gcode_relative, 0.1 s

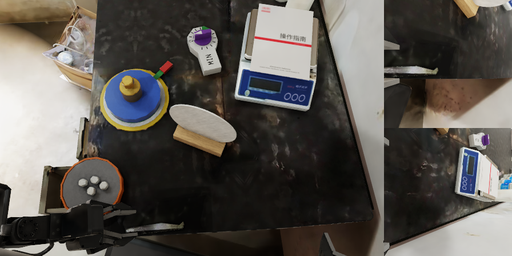R 251 -329 131, 78 20 -59, 25 -97 0, 107. L 162 85 50, 27 -65 -71, -93 -37 -1, 39. Camera 155 -53 719, 35 9 -93, 25 -97 0

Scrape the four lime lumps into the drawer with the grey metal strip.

T2 G91 G1 X0.8 Y-0.1 Z-0.1 A0.0 B0.0 C0.0 S38.3
